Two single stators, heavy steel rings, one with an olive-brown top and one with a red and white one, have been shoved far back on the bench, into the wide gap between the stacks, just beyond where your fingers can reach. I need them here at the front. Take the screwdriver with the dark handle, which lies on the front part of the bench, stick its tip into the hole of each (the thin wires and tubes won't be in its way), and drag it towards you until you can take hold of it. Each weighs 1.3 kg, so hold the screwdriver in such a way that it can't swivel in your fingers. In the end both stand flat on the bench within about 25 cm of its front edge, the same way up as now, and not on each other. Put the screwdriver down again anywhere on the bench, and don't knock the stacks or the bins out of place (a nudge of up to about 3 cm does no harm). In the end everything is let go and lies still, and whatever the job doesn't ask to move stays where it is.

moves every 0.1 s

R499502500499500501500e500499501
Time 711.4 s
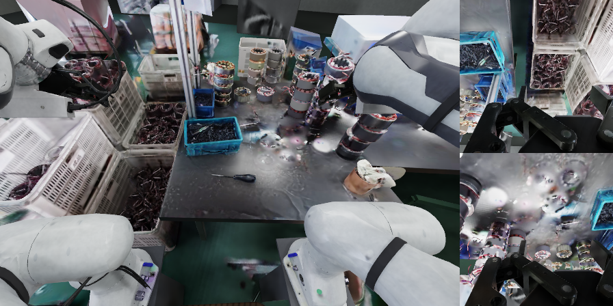C549 R585578371498586551400500496088e579538219 L404577360495585552400499492088e428539209

R495509501497501503500e499494505
R489520501493502507500e498488511
R480533502489504513500e496479520
R473545502484506518500e495471530
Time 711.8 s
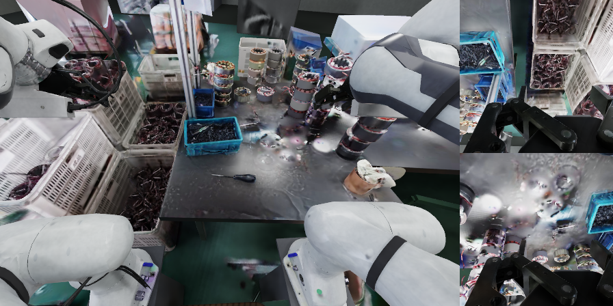C549 R583582371494588547400495496088e579537220 L404577360495585552400499492088e428539209

R467554502480509521500e493463540
R463561500476512524500e491458550
R459566498472514526500e489456559
R456568496470517528500e489455568
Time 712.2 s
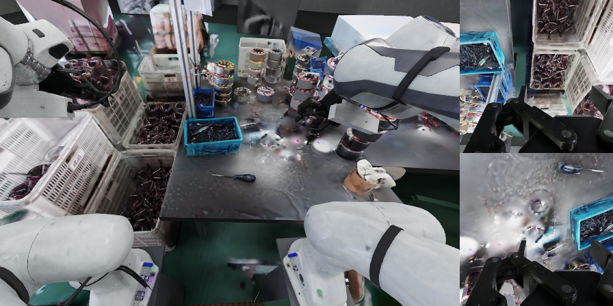C549 R569602369472592527406468511088e578526233 L404577360495585552400499492088e428539209

R454569494467519529500e490457575
R452568492466522530500e491461582
R451566490464524530500e493466587
R451563490463527530500e495472590
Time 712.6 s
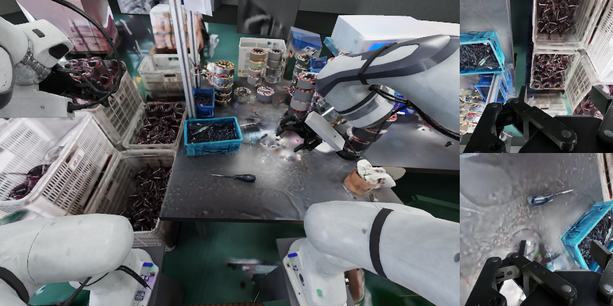C549 R554622366447585506425450543088e577515254 L404577360495585552400499492088e428539209

R452559490463529529500e497479592
R454556492463530528500e500487593
R458552493464531527500e502494592
R462549495465532525500e504501589
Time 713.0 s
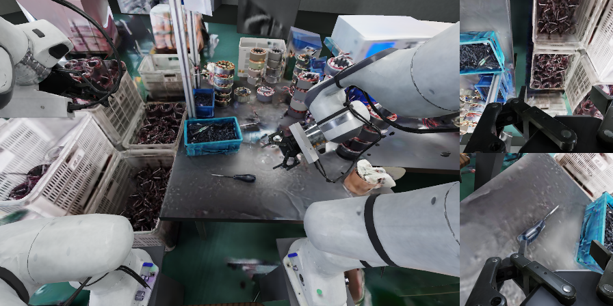C549 R540639362425567498458455578088e576511279 L404577360495585552400499492088e428539209

R467546497467532523500e505507584
R472543498468531521500e506512578
R477540499471529518500e507515571
R481536500473527516500e507517563
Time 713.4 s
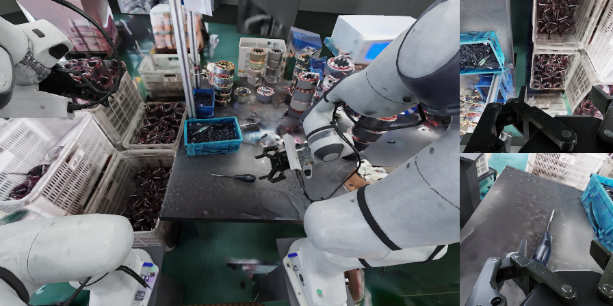C549 R532651360415552504489474596088e578513299 L404577360495585552400499492088e428539209

R485531501477524514500e508518554
R488525502481521511500e508517544
R492519503485517509500e507514533
R494511504489512507500e505510522
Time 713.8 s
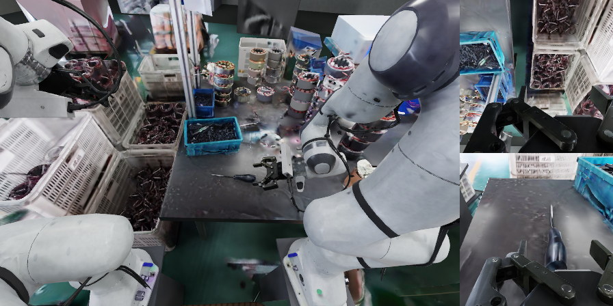C549 R529661359412545513512495599088e579518313 L404577360495585552400499492088e428539209

R496504506494508505500e503506512
R497499507497505503500
R498497508498504502500
R499496507499503502500
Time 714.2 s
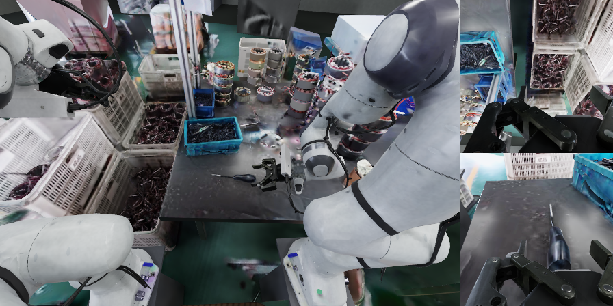C549 R528662359411544514516499599088e580519316 L404577360495585552400499492088e428539209

R499497506499503502500
R499497505499503502500
R499498503
hold
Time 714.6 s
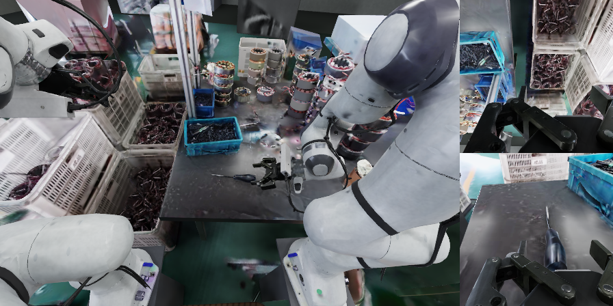C549 R528661360411542516518500598088e580519316 L404577360495585552400499492088e428539209

hold
hold
hold
R497510500
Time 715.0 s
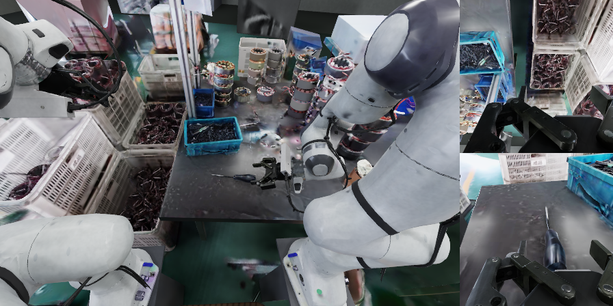C549 R528661360411542517519500598088e580519316 L404577360495585552400499492088e428539209

R495517500
R493522501
R494522501
R495522501502498499500
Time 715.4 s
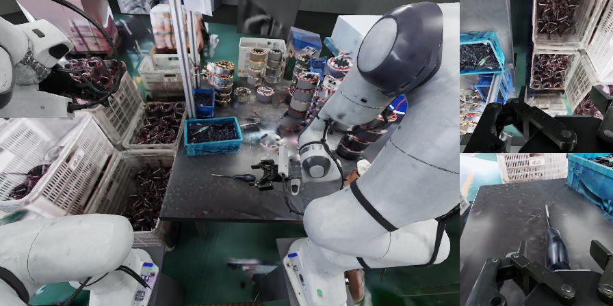C549 R526665361411541517520503598088e580522321 L404577360495585552400499492088e428539209

R496520502502498498500
R496518502503498498500
R496516501503498498500
R497514500502498498500
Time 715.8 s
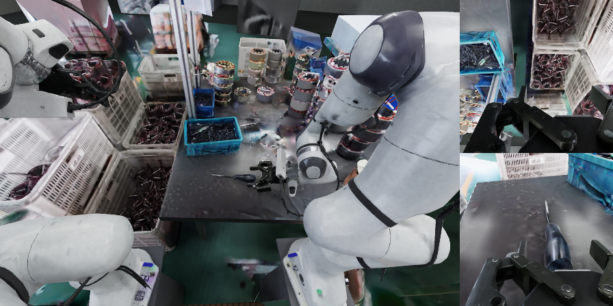C549 R525668361410541517520502598088e581525325 L404577360495585552400499492088e428539209

R497514499502498498500
R497514500502498498500
R498512499503497498500
R498510499503497498500
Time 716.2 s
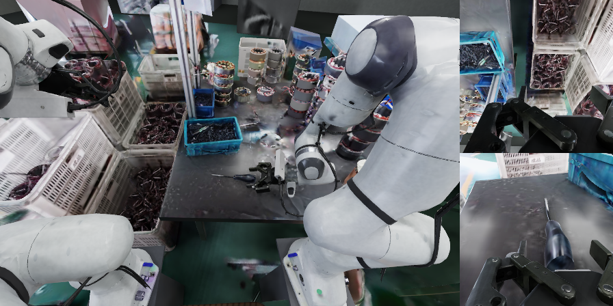C549 R524671362410541517520503598088e581527328 L404577360495585552400499492088e428539209

R499508499502497497500
R499506498502498497500
R499505498502498497500
R499505497502498497500
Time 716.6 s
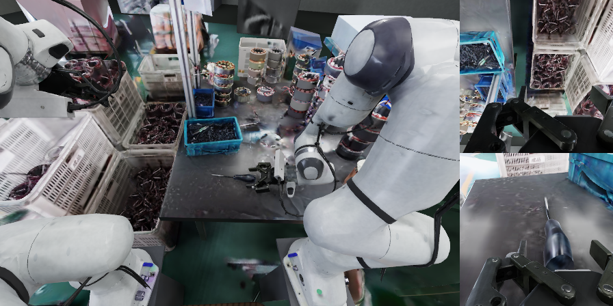C549 R524671362410541517520502598088e581527329 L404577360495585552400499492088e428539209

R499505497502498498500
R500504498
R501503499
R502502500
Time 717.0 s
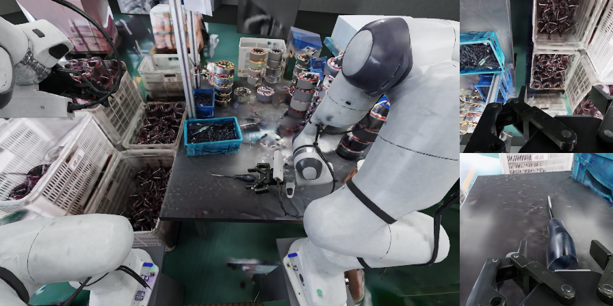C549 R523672361411542516518500598088e580527329 L404577360495585552400499492088e428539209

R502501501
R502500501
R502500501
hold
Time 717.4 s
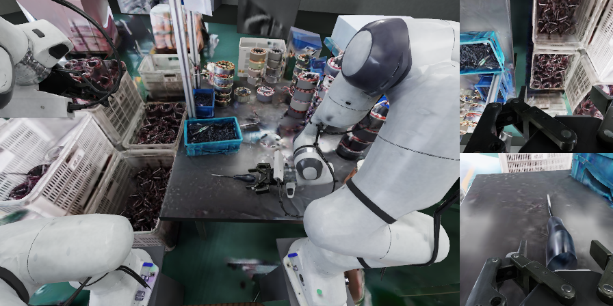C549 R524673361411542516518500598088e580527329 L404577360495585552400499492088e428539209

hold
hold
hold
hold
R499499500500500500460
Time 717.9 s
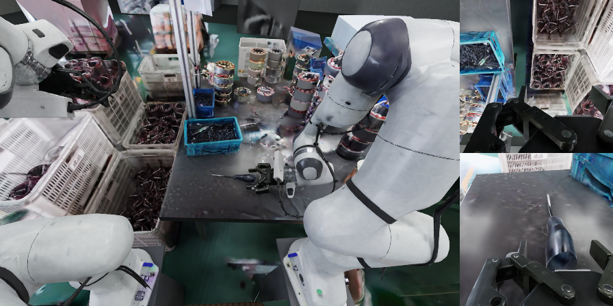C549 R524673361411542516518500598088e580527329 L404577360495585552400499492088e428539209

R499498500500500500460
R499498500500500500460
R500498500500500500460
R500498501500500500460
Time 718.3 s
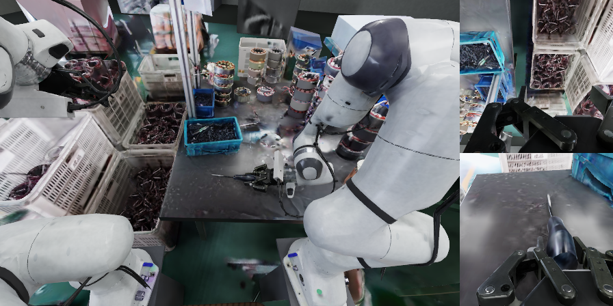C549 R524673361411542516518500598045e580527330 L404577360495585552400499492088e428539209

R500498501500500500460
R500498500500500500466
R500498500500500500466
R504479513501497499466
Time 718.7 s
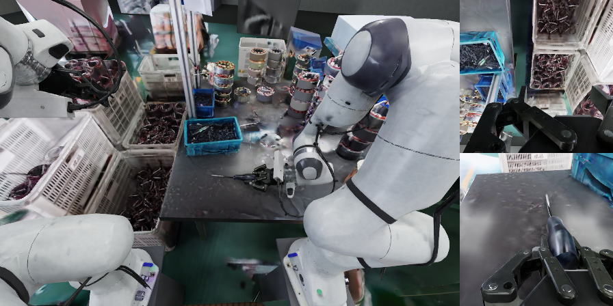C549 R524673361411542516518500598034e580527329 L404577360495585552400499492088e428539209

R508461527503493498490
R512443538504490496490
R515430544505489495490
R516424544505490493490
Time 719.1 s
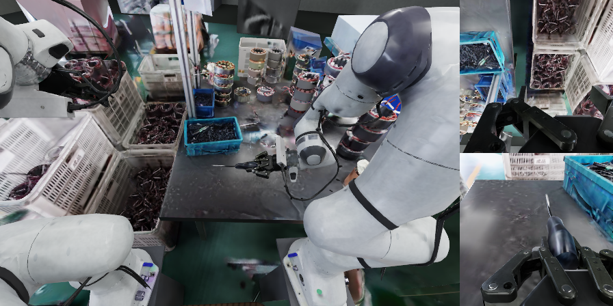C549 R526663371410543512511496599034e580523323 L404577360495585552400499492088e428539209

R516424541505490491490
R515428539504491490490
R515432540504492489490
R515438544504493487490
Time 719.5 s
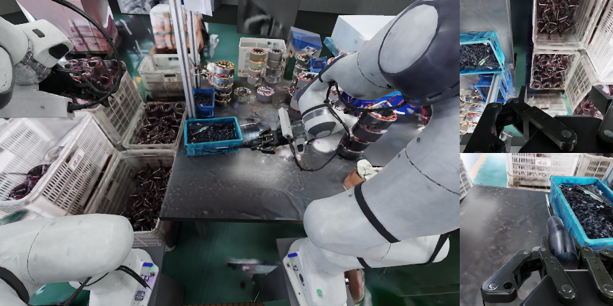C549 R529642385413549507501489599034e578515307 L404577360495585552400499492088e428539209

R514442547504494486490
R514447553504495484490
R514452558505497482490
R513463557505498482490
